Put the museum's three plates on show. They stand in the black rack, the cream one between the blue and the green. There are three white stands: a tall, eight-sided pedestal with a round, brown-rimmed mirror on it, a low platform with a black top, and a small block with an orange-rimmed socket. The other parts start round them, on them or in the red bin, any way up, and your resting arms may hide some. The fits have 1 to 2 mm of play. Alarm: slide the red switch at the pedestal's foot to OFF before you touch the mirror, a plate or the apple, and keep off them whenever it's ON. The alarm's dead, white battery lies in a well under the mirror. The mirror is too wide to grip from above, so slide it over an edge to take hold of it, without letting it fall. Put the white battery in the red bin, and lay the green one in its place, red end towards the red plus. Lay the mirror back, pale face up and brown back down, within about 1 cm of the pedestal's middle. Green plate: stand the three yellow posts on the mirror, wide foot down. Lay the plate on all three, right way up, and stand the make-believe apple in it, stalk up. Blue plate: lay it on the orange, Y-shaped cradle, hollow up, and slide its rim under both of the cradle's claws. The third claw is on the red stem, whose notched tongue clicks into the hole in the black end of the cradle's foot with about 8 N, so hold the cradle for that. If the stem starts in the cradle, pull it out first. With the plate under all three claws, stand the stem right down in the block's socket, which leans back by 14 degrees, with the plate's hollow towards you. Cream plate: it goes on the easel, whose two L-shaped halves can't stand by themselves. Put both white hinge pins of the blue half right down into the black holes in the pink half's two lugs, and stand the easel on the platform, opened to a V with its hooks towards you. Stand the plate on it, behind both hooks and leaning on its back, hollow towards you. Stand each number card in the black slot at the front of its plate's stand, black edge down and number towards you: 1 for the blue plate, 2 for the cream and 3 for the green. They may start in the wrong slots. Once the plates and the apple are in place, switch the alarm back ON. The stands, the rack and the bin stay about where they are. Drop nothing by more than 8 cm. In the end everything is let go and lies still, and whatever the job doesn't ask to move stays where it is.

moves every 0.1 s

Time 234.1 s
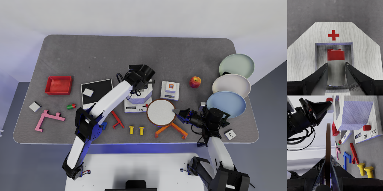C567 R537692313411517543513598489006 L497703357501586551600499502024

L498501499
hold
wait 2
L484492502500497500490
L470484503500495499490
L451474506501492498490
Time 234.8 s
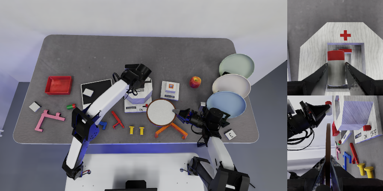C567 R537692313411517543513598489006 L490700357498586550600499506024

L441468508501491497490
L436473508501492498490
L434480506500492499490
L434490506499493499490
L434496508499493500490
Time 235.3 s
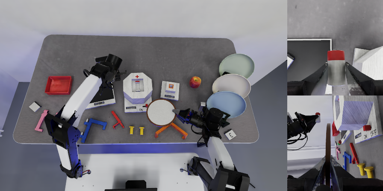C567 R537692313411517543513598489006 L458691359491587549598498521024

L434505509500493501490
L436510509500494502490
L437515510500495502490
L438517511500495502490
L438519511500495502490
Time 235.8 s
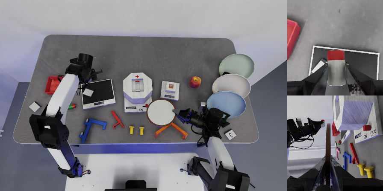C567 R537692313411517543513598489006 L426699362482588544594502534024

L439519512501495502490
L438521512501495501490
L438522512501495499490
L438521513501495498490
L438521513501495497490
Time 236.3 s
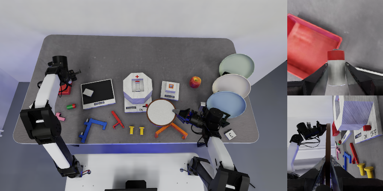C567 R537692313411517543513598489006 L395711365477589540590503544024

L446524512502496497490
L454526512502497498490
L473528510
L487528508502500499490
L496524506
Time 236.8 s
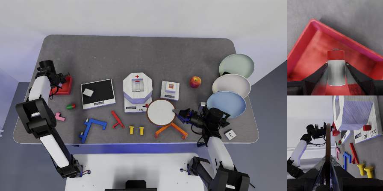C567 R537692313411517543513598489006 L378725367477589539587501550024

L500522506
L501511505
L501503504
L501498504
L501498503
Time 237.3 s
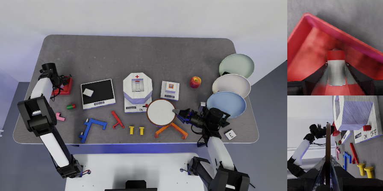C567 R537692313411517543513598489006 L378729367477589540587500549024

L501498503
L501498503
L501498502
L500499502
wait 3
L500499500500500500514
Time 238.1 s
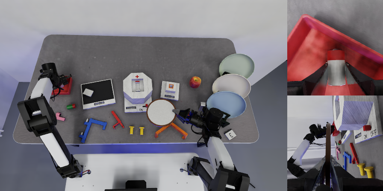C567 R537692313411517543513598489006 L379729368478589541587500549024

L500499500500500500512
L500500500500500500510
hold
L504487493
L507474487
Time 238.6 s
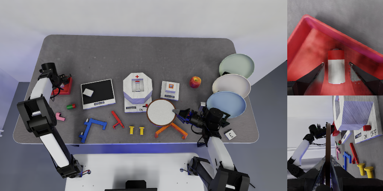C567 R537692313411517543513598489006 L379726367478588541587500549034

L510469479500512499500
L512473474500523498500
L510486472500536498500
L509495474500543498500
L510499473501547499500
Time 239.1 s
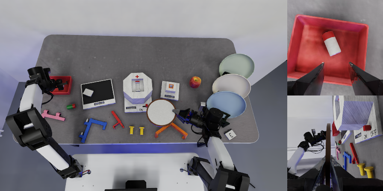C567 R537692313411517543513598489006 L382717355500588548600496507034

L511500471502548500500
L512499468503549501500
L513500465503549502500
L516501463502549501500
L518501464502549501500
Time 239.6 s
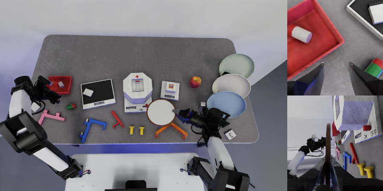C567 R537692313411517543513598489006 L385716341531587539578500438034

L520502466501549500500
L522504466500548499500
L520503470499542499500
L518501473498535498500
L512501483498521498500
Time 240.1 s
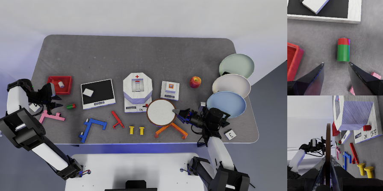C567 R537692313411517543513598489006 L391717331547587515527502404034

L508501489498509498500
L505500494498502498500
L504500495
L504500495
L504500495
